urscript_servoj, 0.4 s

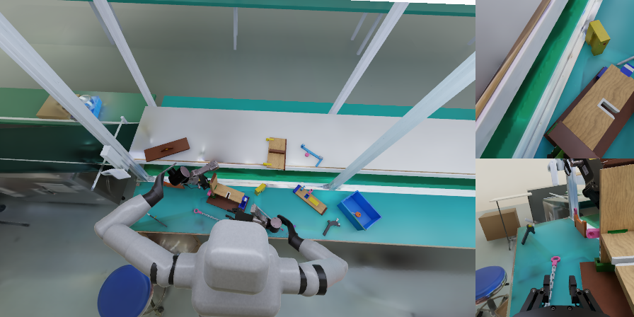R joints 9 42 -60 -94 39 -20 30, 279 54 94, 20 98 -5, 97 -20 -15, 26. L joints -62 63 74 -106 -45 49 -34, 431 178 143, 25 -43 -87, -89 -46 -3, 15. Camera 12 8 1196, 49 1 -87, 6 -100 2
servoj([0.1652, 0.7286, -1.0439, -1.6387, 0.6776, -0.3435, 0.5159]) # right
rq_move(162) # right
servoj([-1.0908, 1.1028, 1.2916, -1.8446, -0.7909, 0.8520, -0.5865]) # left
rq_move(202) # left

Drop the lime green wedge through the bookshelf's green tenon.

rq_move(157) # right
servoj([-1.0794, 1.1004, 1.2980, -1.8389, -0.7862, 0.8416, -0.5780]) # left
rq_move(255) # left
